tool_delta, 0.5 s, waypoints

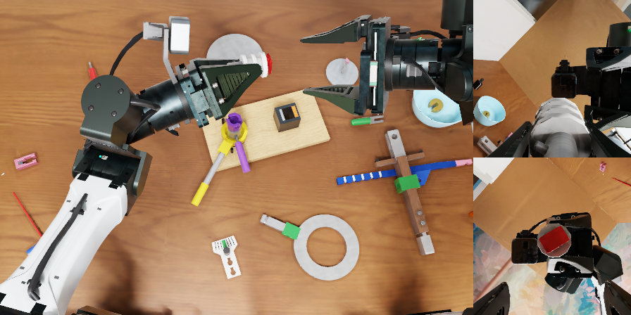R 92 507 299, -92 34 18, 9 66 -75, 59. L 15 537 310, 92 -10 38, 18 -74 -65, 32. Camera 898, 0 94 33, 100 0 0

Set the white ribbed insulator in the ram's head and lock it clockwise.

R499500500500500501501 L498506501497497495468
